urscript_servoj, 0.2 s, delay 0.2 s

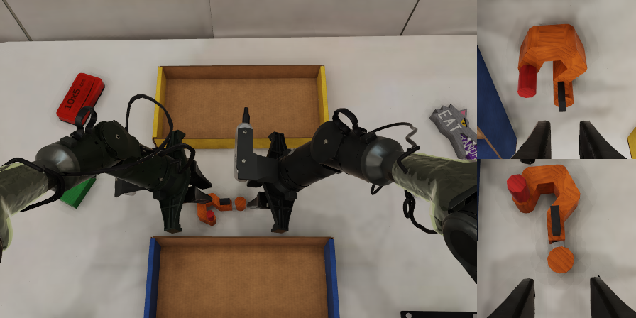R joints 34 109 -56 47 31 -96, 269 -22 68, 1 50 -87, 100 1 2, 32. L joints -25 104 -51 -51 39 -76, 265 67 89, 1 -54 -84, 100 1 0, 18. Camera -9 -11 857, 40 2 -92, 0 -100 -2
servoj([0.5903, 1.8985, -0.9795, 0.8282, 0.5387, -1.6761]) # right
rq_move(174) # right
servoj([-0.4408, 1.8067, -0.8916, -0.8814, 0.6745, -1.3243]) # left
rq_move(210) # left

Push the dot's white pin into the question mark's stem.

servoj([0.5849, 1.8891, -0.9736, 0.8136, 0.5498, -1.6627]) # right
rq_move(173) # right
servoj([-0.4384, 1.8046, -0.8916, -0.8796, 0.6760, -1.3260]) # left
rq_move(208) # left
